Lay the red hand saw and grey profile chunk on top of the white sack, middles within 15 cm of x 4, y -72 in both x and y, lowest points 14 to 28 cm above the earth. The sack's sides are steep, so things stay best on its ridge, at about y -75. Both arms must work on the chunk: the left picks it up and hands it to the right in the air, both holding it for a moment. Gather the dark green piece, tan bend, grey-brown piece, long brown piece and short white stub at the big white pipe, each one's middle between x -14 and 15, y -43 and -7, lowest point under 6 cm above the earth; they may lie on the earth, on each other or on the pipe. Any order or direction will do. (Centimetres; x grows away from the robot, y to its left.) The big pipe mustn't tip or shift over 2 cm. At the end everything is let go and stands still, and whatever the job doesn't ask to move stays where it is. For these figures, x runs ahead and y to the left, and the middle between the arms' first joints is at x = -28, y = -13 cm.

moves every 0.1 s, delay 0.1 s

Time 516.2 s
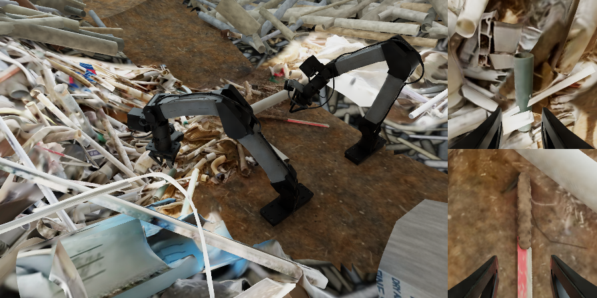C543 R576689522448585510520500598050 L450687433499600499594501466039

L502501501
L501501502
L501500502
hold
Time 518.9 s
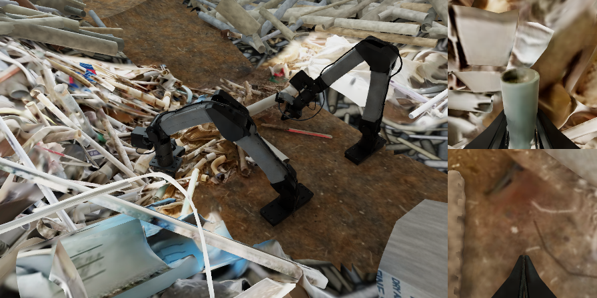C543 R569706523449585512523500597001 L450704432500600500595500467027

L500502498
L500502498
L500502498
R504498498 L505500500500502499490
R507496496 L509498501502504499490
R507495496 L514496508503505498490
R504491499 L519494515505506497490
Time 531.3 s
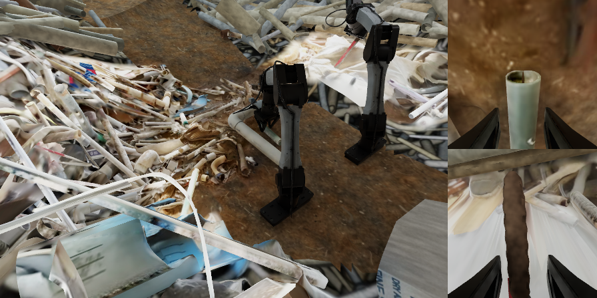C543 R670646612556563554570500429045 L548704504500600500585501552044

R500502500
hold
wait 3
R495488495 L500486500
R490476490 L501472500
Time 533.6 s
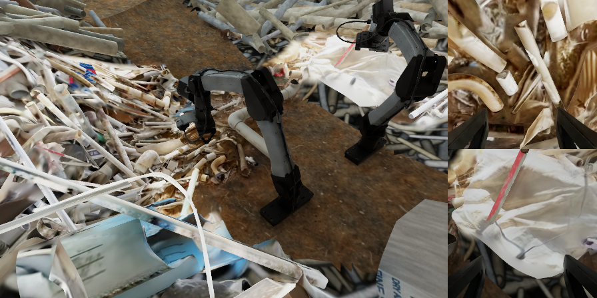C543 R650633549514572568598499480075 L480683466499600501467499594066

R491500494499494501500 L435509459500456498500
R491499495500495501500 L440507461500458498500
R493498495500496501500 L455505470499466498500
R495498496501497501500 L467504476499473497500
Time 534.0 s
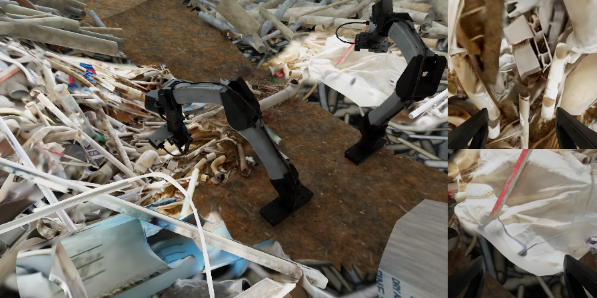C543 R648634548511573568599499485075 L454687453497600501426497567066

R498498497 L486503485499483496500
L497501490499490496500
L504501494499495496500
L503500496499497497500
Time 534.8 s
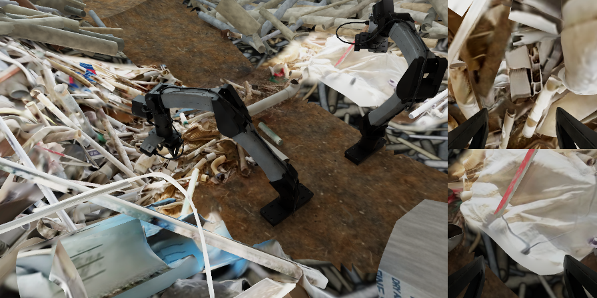C543 R648633547509572569599500486075 L450687450500600500417500556066

L501502498
L500501498
hold
hold
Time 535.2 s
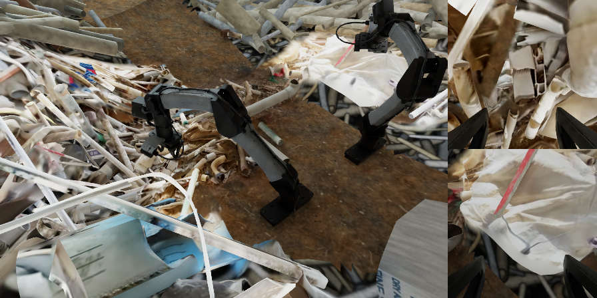C543 R648633547509572569599500486075 L450688449501600499417501555066

hold
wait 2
L498511501501498501493
L496523500501496501493
L496535500501496501495
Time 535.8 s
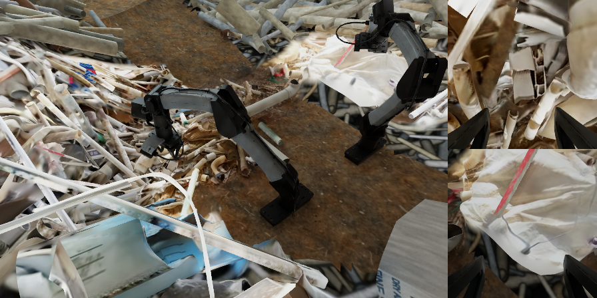C543 R648633547509572569599500486075 L450689449501600500416501555062

L495539500501496501500
L493537501501497502500
L493533502501498502500
L494527502
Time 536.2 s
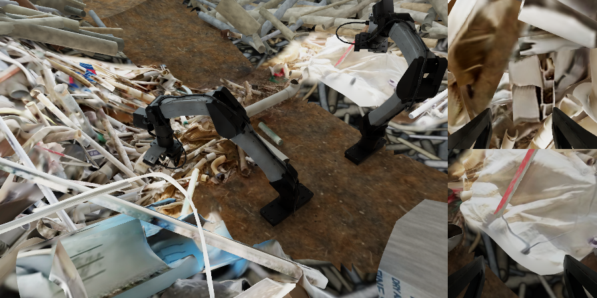C543 R648633547509572568599500486075 L450699448503600499414503552059

L495522502
L497515501
L498511501
L500509500
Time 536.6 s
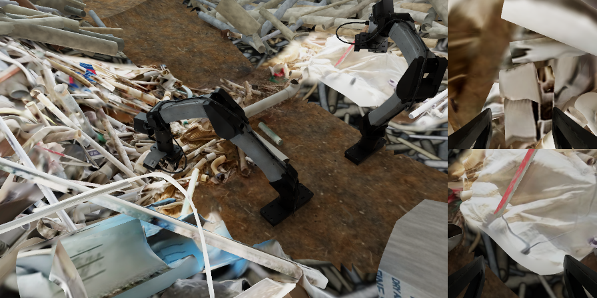C543 R648633547509572568599500486075 L449704449501600500414501551059

L501508499
L502508499
L502507499
L503507499
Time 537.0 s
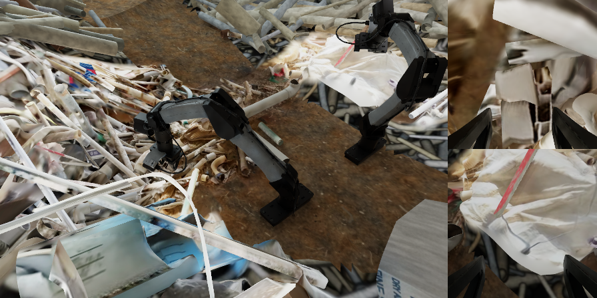C543 R648633547509572568599500486075 L448704449500600501414500551059

L503505499
L501502499500500500460
L499499500500500501460
L499498500500500501460
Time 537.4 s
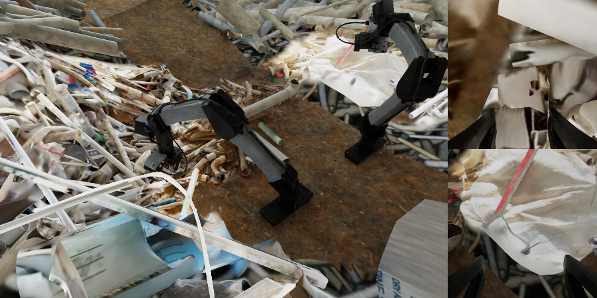C543 R648633547509572568599500486075 L449706449501600500414501551051

L499498500500500501460
L499498500500500501460
L499486500
L499474500
L499453500
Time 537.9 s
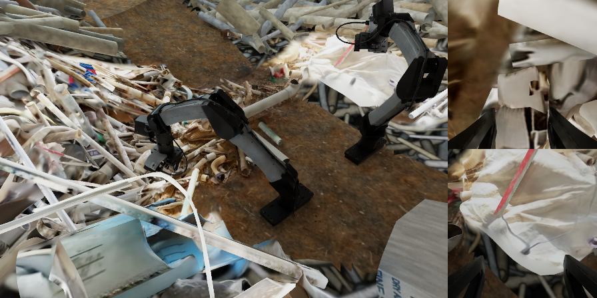C543 R648633547509572568599500486075 L449706449501600500414501551051

L499434500
L499430500
L505436498
L510456496
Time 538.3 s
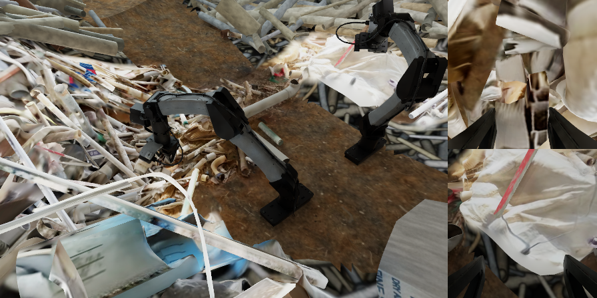C543 R648633547509572568599500486075 L446692450499600501414498551051

L511472495498500497490
L510484496498500497490
L506486497
L503488499
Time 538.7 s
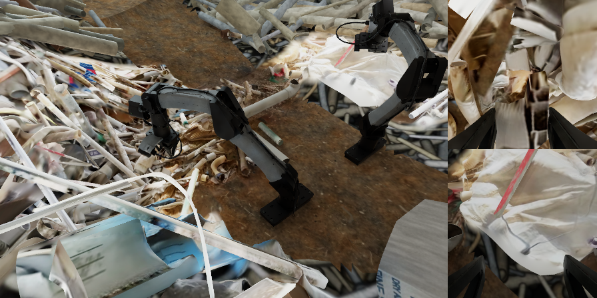C543 R648633547509572568599500486075 L448686449501600500414501551051

L502489499
L501490500
L501493500
L500495500
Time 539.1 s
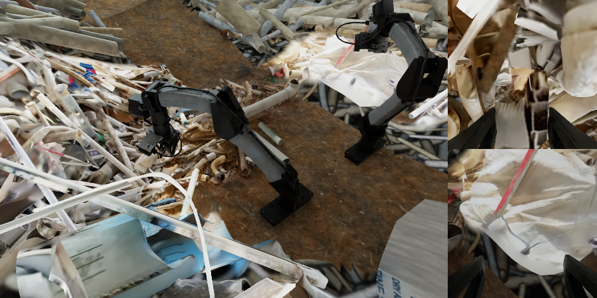C543 R648633547509572568599500486075 L449684449502600500414501551051

L500496500
L499496500
L499497500
L499497500
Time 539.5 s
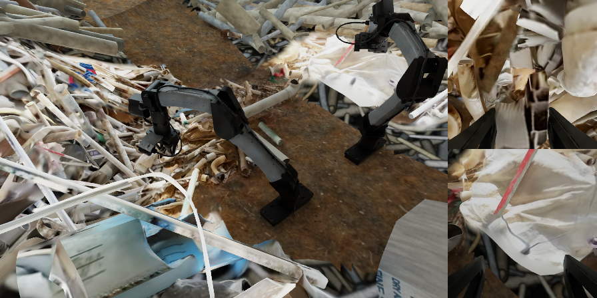C543 R648633547509572568599500486075 L449684449502600499414502551051

L499497500
L499498501
L499498501
L499498501
L499498500
L499498500
L499498500
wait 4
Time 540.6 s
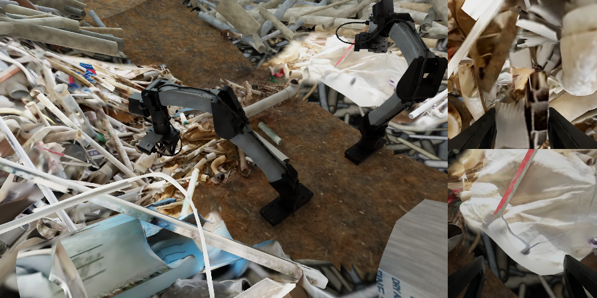C543 R648633547509572568599500486075 L449683449501600500414501551051

R489503495502495500500 L511499506501504500490
R477506490503490501500 L522498511500509500490
R458511481507482502500 L540496519500516500490
R445508475511475503500 L551493530501522501490
R434509470514470504500 L561493537501527501490
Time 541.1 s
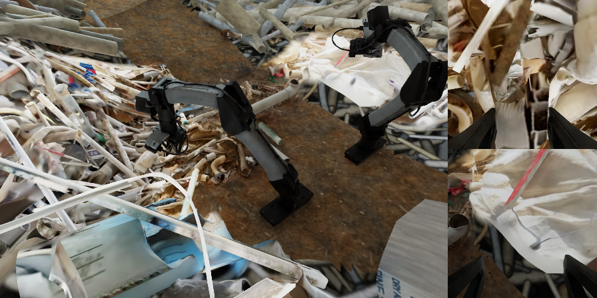C543 R640639543501572570600500498075 L457682451502600499418502557051

R430509469515468505500 L564493538502529501490
R428511469515467506500 L565495537501529501490
R430511469515468506500 L566497536501529500490
R432510468515469507500 L567497536501529500490
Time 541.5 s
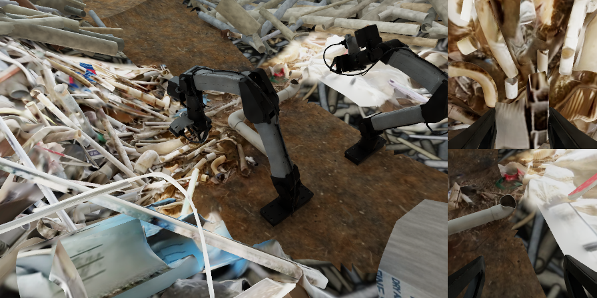C543 R614647529468562571592502540075 L483677464500600500441500581051

R432509467516470508500 L568498535500530499490
R434508465514471511500 L569497534500529499490
R434507463513471514500 L569497534499529499490
R435505462512471516500 L570498532499528498490
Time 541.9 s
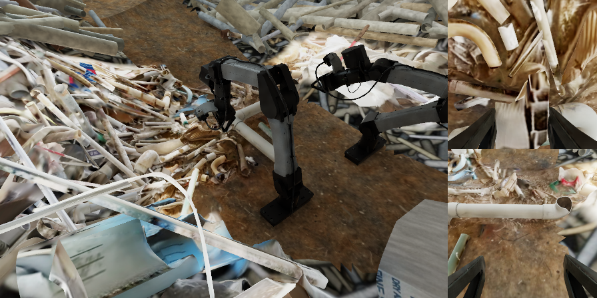C543 R596656517444555562574501567075 L503674475499600501467499594051

R434504459511469518500 L571498531498528498490
R433503455510468519500 L566499525497526498490
R431503451509466520500 L561498522496524498490
R434500451508466520500 L546497518497518498490
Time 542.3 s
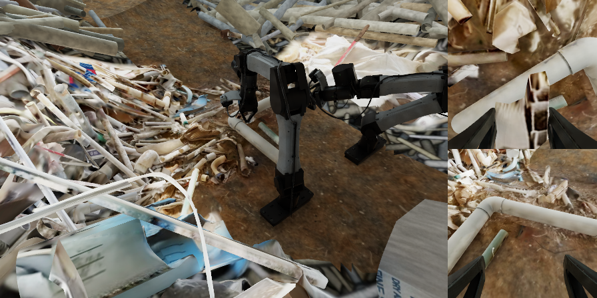C543 R575667502421545541546501589075 L528672486499600502500498600051

R439493453508468522500 L535499515497514499490
R449483461507473522500 L520506506495508498490
R458475466506477522500 L510512500494504498490
R472470477505484519500 L503513498493502498490
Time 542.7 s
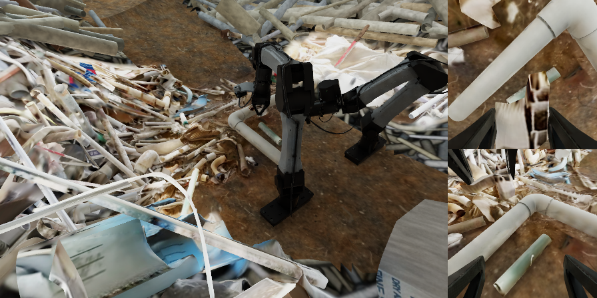C543 R562675492410539522524502597075 L537668490499600505510495599051

R484473484504490514500 L502513499494502498490
R492478489503493510500 L502513499494502498490
R495485491502495506500 L502512500495502498490
R497490492501496504500 L502510499495501498490
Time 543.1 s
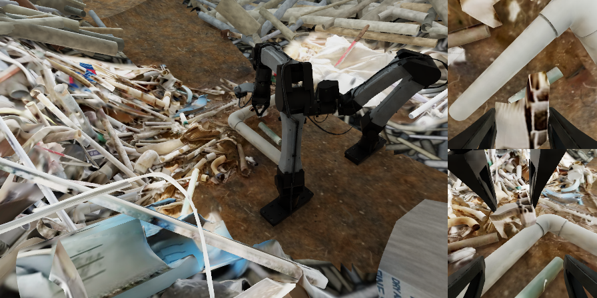C543 R557671489405528515516501599075 L537669490499600503511497599051

R498492493501496503500 L502506499497501499490
R498493494501497503500 L502501500
R499495496501498502500
R499496498
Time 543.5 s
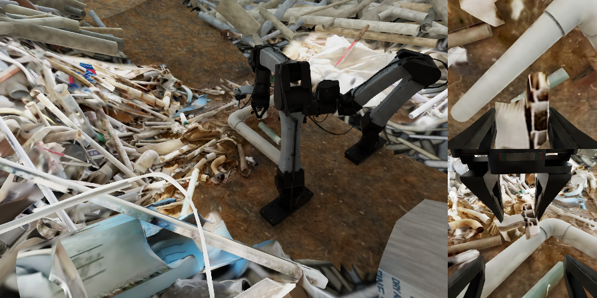C543 R556669488404526513514500599075 L537671490500600499512501599051

R500498500
hold
hold
hold
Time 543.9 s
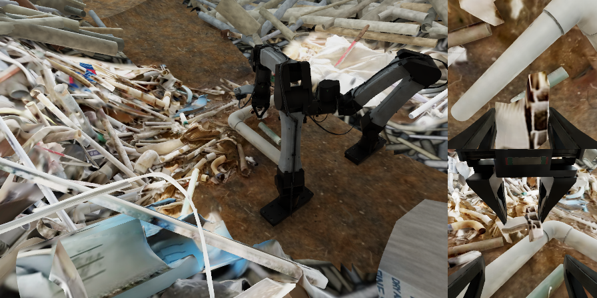C543 R556668487404525512512500599075 L537671490500600499512501599051

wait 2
R487502502
R475503504
R467504505
R466500504
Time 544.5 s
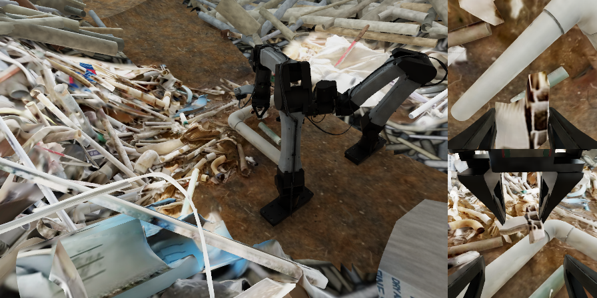C543 R553671488404527512512500599075 L537671490500600499512501599051

R469497503500500503500
R471498502500500503500
R479498502
R487498501
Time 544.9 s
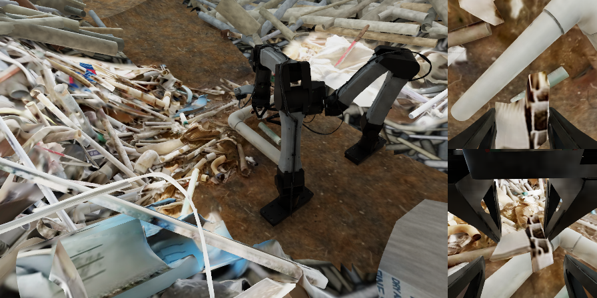C543 R543672488404527511512500599075 L537671490500600499512501599051

R493497501
R494498500
R495499500
R495500500
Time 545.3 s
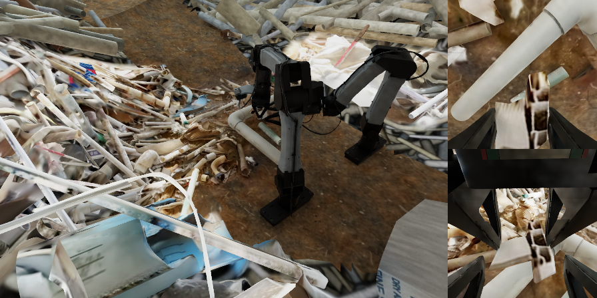C543 R543671488404525511511500599075 L537671490500600499512501599051

R496500501500501500460
R498501502500501500460
R499501501500501500460
R499500500500500500460
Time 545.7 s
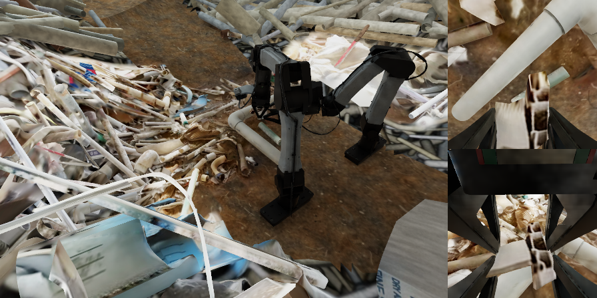C543 R542671489404525512512500599053 L537671490500600499513501599051

R499500500500500500460
R500500500500500500460
hold
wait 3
L500500500501500500521
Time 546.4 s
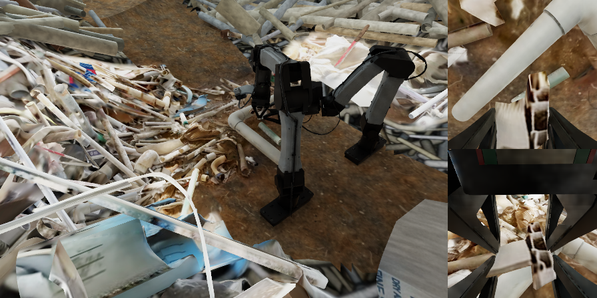C543 R542671489404525512512500599053 L537671490500600499513501599051

L500500500501500500521
L499500500501500500519
hold
hold
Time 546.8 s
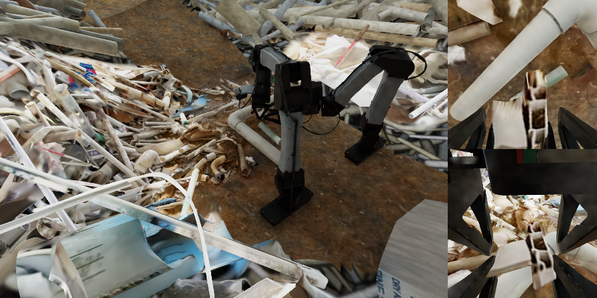C543 R541671489404525512512500599053 L537671490501600500513500599071

L499500498
R512497499 L485496499
R525494499 L472491501
R544489509500506500490 L453491499500493500470
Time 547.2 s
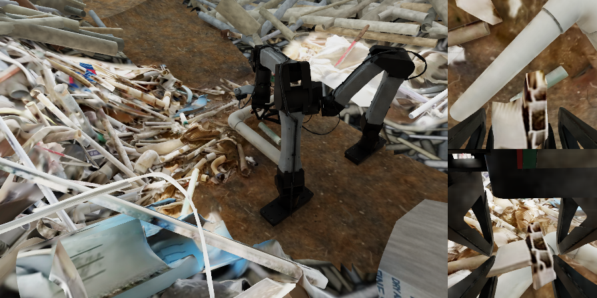C543 R542671488404525512512500599053 L536671490501600500513500599071

R557485521500513499490 L438494494499486500470
R561485539499521498490 L429508482497475499484
R563490553498528496490 L427518474497467499500
R564499560497531493490 L426527472497461499500
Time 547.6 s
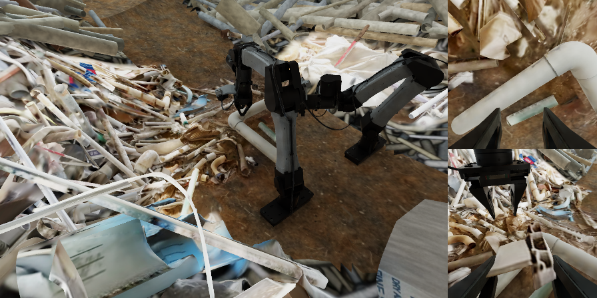C543 R559658497405516527527500596053 L513671487500600501490499599041

R565506561496532491490 L425533473498458499500
R566509559495532491490 L429537477499460500500
R565508557494532491490 L433538479499462500500
R565504555494531492490 L446530485500469501500
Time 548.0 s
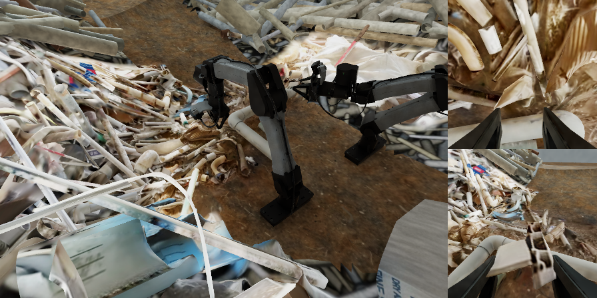C543 R579653516420518557558500581053 L490681478502600499450502586041

R564497555495530494490 L457523491501475501500
R565491553496530497490 L473511498501484502500
R565490550497529498490 L484503502501491502500
R564489547497527499490 L492500503501495502500
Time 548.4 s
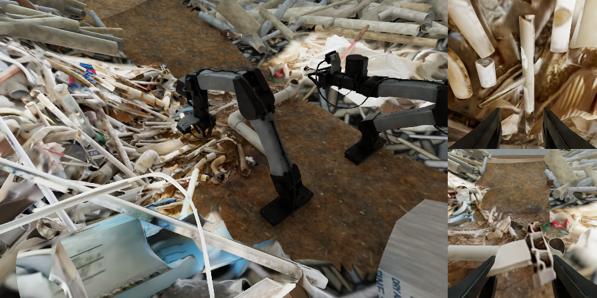C543 R597651534443522579581499559053 L481687475502600499435502576041

R563488546497526499490 L494500502501497501500
R563487545498524500490 L495501501
R562490544498523500490 L496501500
R563490542499523500490 L496501500
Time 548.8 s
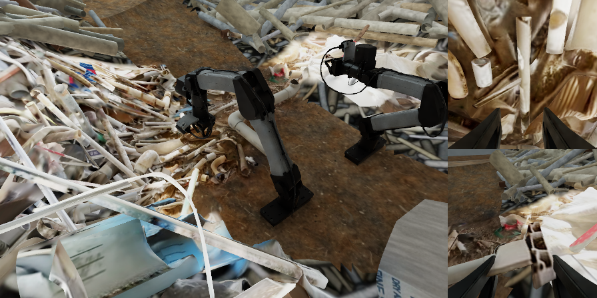C543 R620647550473525593596500528053 L480687476501600500433500574041

R563486542501523500490 L497501500
R564479543504523501490 L497501499
R567477543505524500490
R569478543505525500490
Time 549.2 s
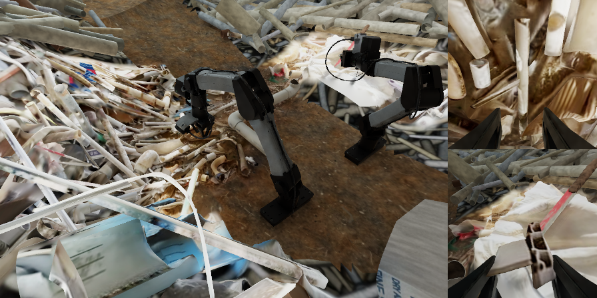C543 R641646565498529596600500502053 L479687476501600500432500574041

R571478543505526500490
R569479540506526500490
R566480537506526500490
R554488529505522500490
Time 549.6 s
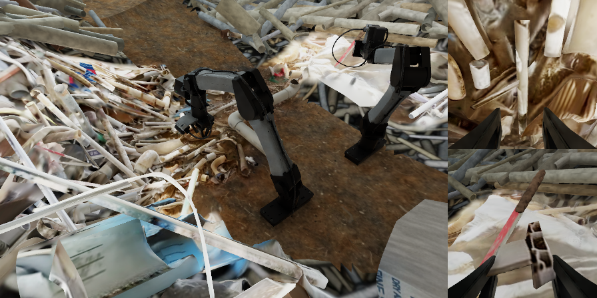C543 R664643581526529592596499473053 L479687476501600500432500573041

R544495523504518500490
R529504514504512500490
R520510508504507500490
R513510503504504500490
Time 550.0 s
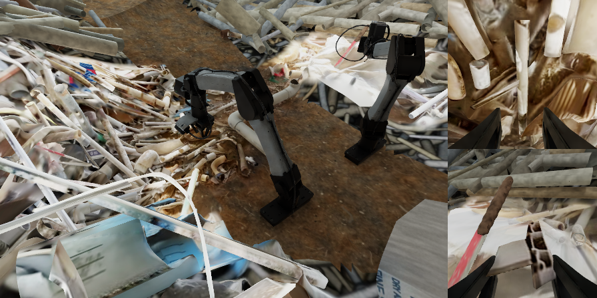C543 R673645588537528588592499461053 L479687476501600500432500573041

R510511500503503500490
R508510498502503500490
R507508497
R507505496
